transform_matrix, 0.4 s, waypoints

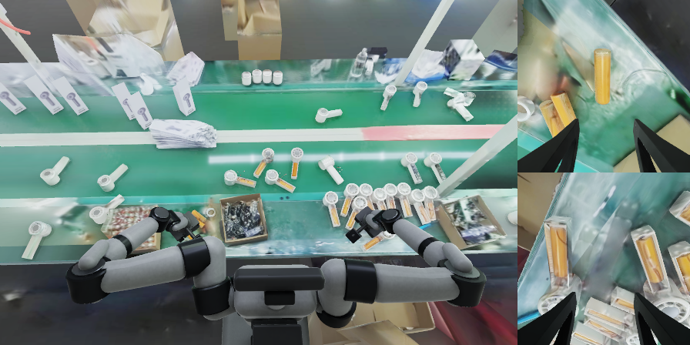R 282 -394 110, 11 -16 -98, 81 58 0, 49. L 261 316 106, -1 0 -100, -69 73 1, 47. Camera -100 47 1196, 51 -1 -86, -1 -100 1
right matrix: -0.570 0.815 0.108 0.282 0.799 0.580 -0.156 -0.394 -0.190 -0.002 -0.982 0.110; gripper: 0.049
left matrix: -0.726 -0.687 -0.005 0.261 -0.687 0.726 0.002 0.316 0.002 0.005 -1.000 0.106; gripper: 0.047

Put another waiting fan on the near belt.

right matrix: -0.555 0.827 0.094 0.262 0.812 0.562 -0.157 -0.429 -0.183 -0.011 -0.983 0.112; gripper: 0.051
left matrix: -0.726 -0.688 -0.001 0.262 -0.688 0.726 0.002 0.317 0.000 0.002 -1.000 0.107; gripper: 0.046
